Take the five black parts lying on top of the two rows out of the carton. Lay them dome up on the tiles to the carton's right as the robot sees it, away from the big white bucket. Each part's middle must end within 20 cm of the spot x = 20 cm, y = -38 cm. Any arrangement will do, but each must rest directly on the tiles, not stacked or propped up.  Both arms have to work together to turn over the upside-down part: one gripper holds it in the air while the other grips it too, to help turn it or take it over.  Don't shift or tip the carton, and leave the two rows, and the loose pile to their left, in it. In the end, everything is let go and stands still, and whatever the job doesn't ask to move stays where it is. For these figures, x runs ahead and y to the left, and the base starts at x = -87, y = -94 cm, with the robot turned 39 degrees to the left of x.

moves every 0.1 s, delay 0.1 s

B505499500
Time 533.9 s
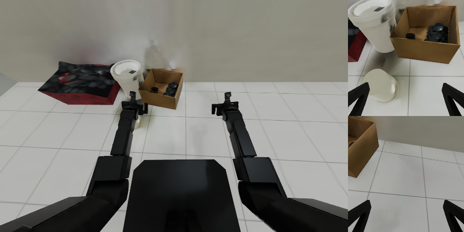C559 R578633347509553584599483500099e585609230 L441631348491552585599516501099e437609230

R499503498 L501503498 B510498504
R499504498 L501504498 B514496505
R499504498 L501504498 B518495506
R499504498 L502503498 B519494507
R499503498 L502503498 B520494507
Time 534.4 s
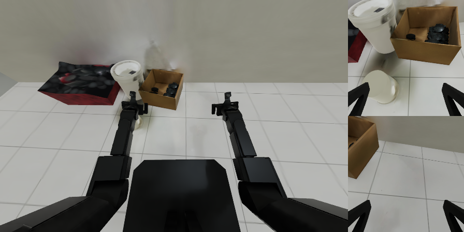C560 R577632350509553584599483500099e584608232 L440630350490552585599516501099e436608232

R499503498 L501503498 B520494507
R500502499 L501503498 B520494507
R500502499 L501503498 B520494508
R500503498 L501503498 B520494508
R499503498 L501503498 B519494508
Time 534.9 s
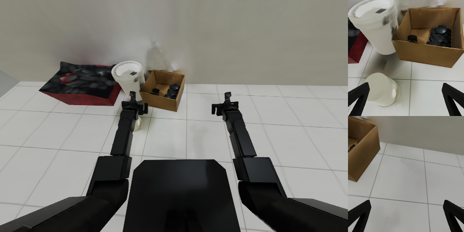C559 R575630349510553584599483499099e580606231 L438628351491552585599516500099e432606233

R499503498 L501503498 B519494507
R499502499 L501502498 B519494507
R500502499 B519494507
B520494507
R500502499 B520493507
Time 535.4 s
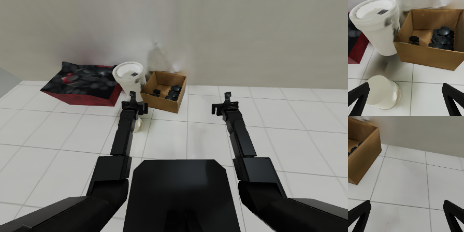C559 R574625348509553584599483500099e581601230 L437623349491552585599516501099e433601231

R499502499 B520493507
R499502499 B520493507
B519494507
B519494508
B519494508
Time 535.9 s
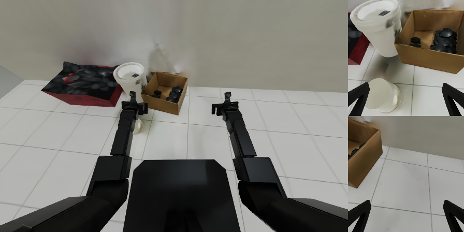C559 R574630350509553584599483501099e581607232 L437628350490552585599516502099e433607232

B519494508
B520494508
B520494507
B520494507
B520493507
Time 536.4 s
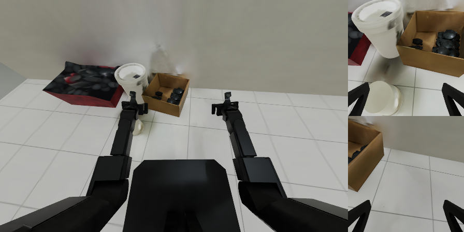C560 R574630351509553584599483500099e580607233 L437629352491552585599516501099e432607234

B519493507
B519493507
B519494507
B519494507
B519494508
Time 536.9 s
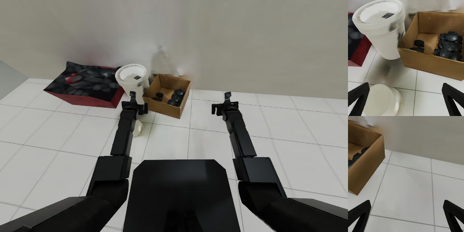C559 R576624351510553584599483499099e582600233 L440622353491552585599516500099e434601235

B520494508
B520494508
B520494507
B520493507
B519493507
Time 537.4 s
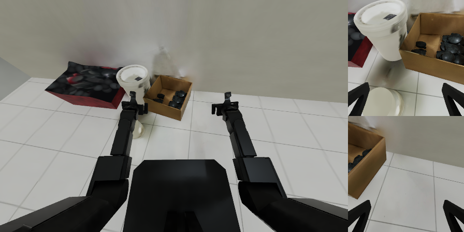C559 R573631349509553584599483500099e579608232 L436629350491552585599516501099e431608233

B519493507
B519494508
B519494508
B519494508
B519494507
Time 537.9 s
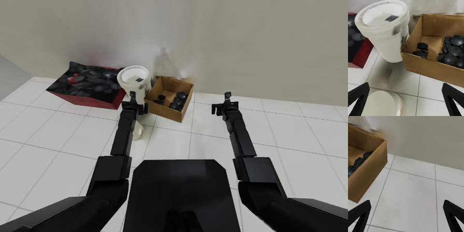C559 R575629348510553584599483499099e580605230 L438627350491552585599516500099e432606232

B520493507
B520493507
B520493508
B520494508
B519494507
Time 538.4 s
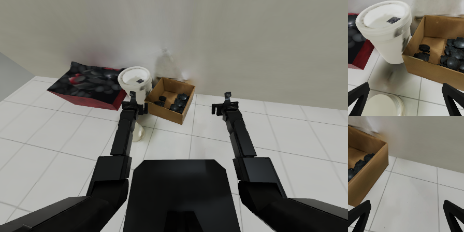C559 R574630350510553584599483499099e580606232 L438628352491552585599516500099e432606234

B519494507
B519494507
B519494507
B519494507
B519493508
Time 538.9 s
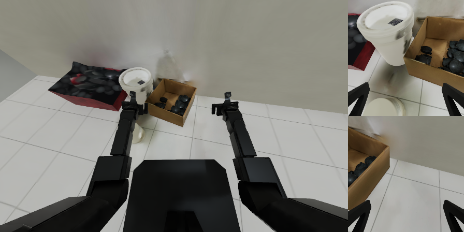C559 R578630350510553584599483499099e583606232 L441628352492552585599516500099e435607234

B519493508
B519493508
B520494507
B520494507
B520494507
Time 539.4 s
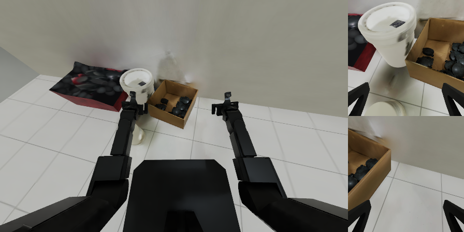C559 R578629349509553584599483500099e584605231 L441627349491552585599516501099e436605231

B520494507
B519493508
B519493507
B519493507
B519494507
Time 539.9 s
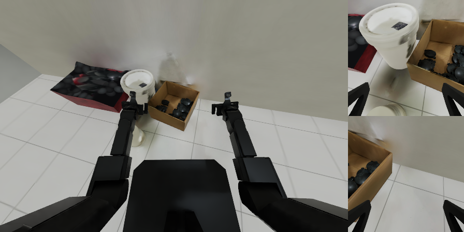C559 R575629349510553584599483499099e580606231 L438628351491552585599516500099e432606233

B519494508
B519494508
B519494508
B519494507
B519494507
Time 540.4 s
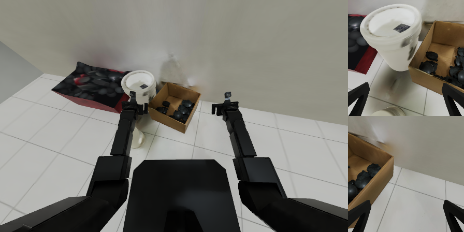C559 R578631347509553584599483500099e585607229 L441629347490552585599516502099e437608229

B519493507
B520493507
B520493507
B520493508
B519494508
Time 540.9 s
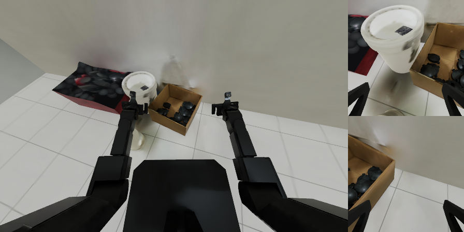C559 R576628349510553584599483499099e581605231 L439627350491552585599516500099e433605232

B519494508
B519494507
B519494507
B519494507
B519494507
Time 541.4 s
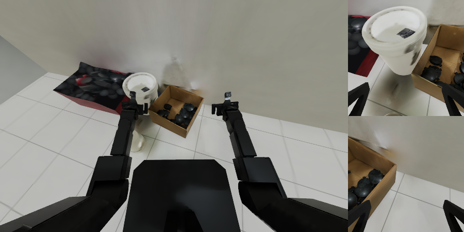C560 R575629349509553584599483500099e582606231 L438627350491552585599516501099e434606232

B519494508
B519494507
B520494507
B520494507
B520494508
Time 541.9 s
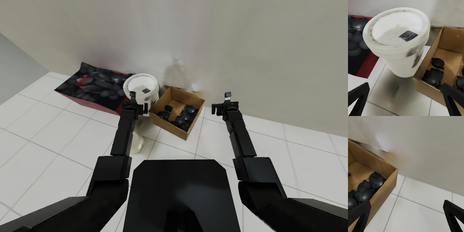C559 R573626349510553584599483500099e579603231 L436625350491552585599516501099e431603232

B520494508
B519494508
B519495507
B519495507
B519495507
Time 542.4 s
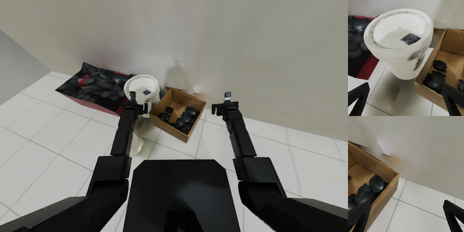C559 R574629349510553584599483500099e580606231 L438628350491552585599516501099e432606232

B520495507
B520495507
B520495508
B520496508
B520496508
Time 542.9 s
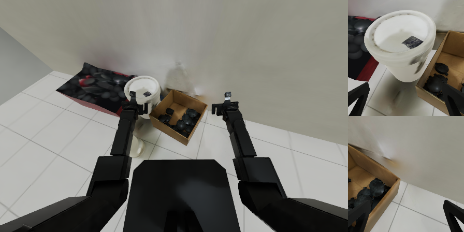C560 R574629349510553584599483499099e579606231 L437628351492552585599516500099e431606233

B520496508
B520496507
B520496507
B520496507
B520496507
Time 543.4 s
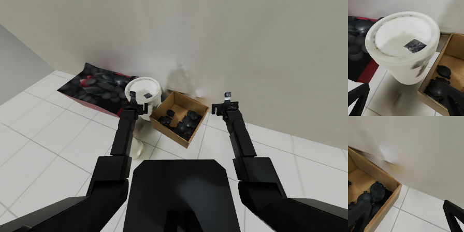C559 R573632351510553584599483499099e579608233 L436630352491552585599516500099e431608234

B520496507
B520497507
B520497508
B520497508
B520496508
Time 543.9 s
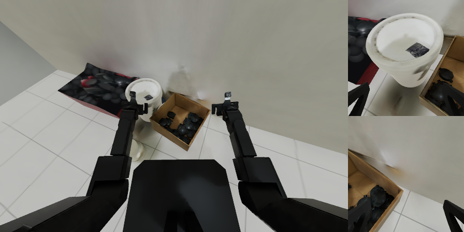C560 R572629349510553584599483500099e578606232 L435627350491552585599516501099e430606232

B520496507
B520496507
B520496507
B520496507
B520496508
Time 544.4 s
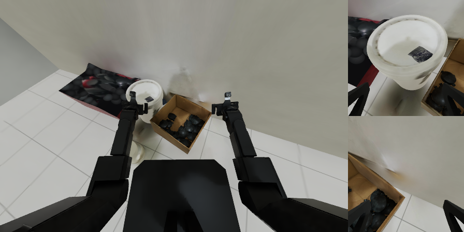C559 R580627348510553584599483499099e586603231 L443625350491552585599516500099e438603232

B520496508
B515498506
B510499503
B506500501
hold
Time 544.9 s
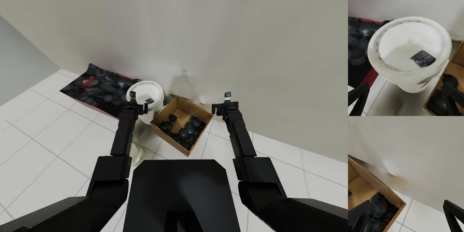C559 R574628349509553584599483500099e581604231 L438626349490552585599516502099e433604230

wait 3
R496504500496502502500 L503499499499502500500
R492507499492503503500 L506497498499504500500
R480511499486506507500 L512492496498508499500
R472512500482509510500 L517488493497512499500
R464514502479511512500 L521484491496516501500
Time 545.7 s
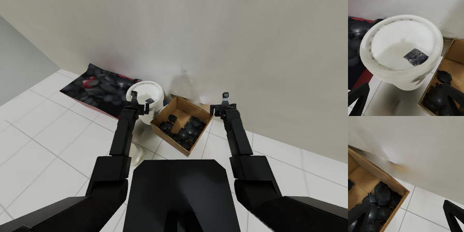C559 R572635350512568573599488495099e577608238 L443628352498556583599513493099e432607235

R464520500475512513500 L526482488495518500500
R463523500474511514500 L529480488495520500500
R466523499474512513500 L530477489495521500500
R468525497473512513500 L529477490496520500500
R465526497473512513500e485486542 L528473495497520500500
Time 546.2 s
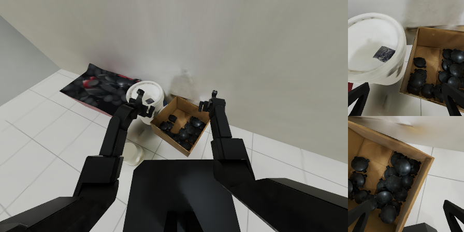C559 R557644348507592538597502478099e561607253 L456623345525566571592507462099e425604236

R467525497474511512500e491483542 L526477494497518500500
R469524496475508510500 L522481495497516501500
R475526495481506508500 L518485495498513500500
R477528494487503506500 L514487498499511500500
R489528492493502503500 L509491498499507501500
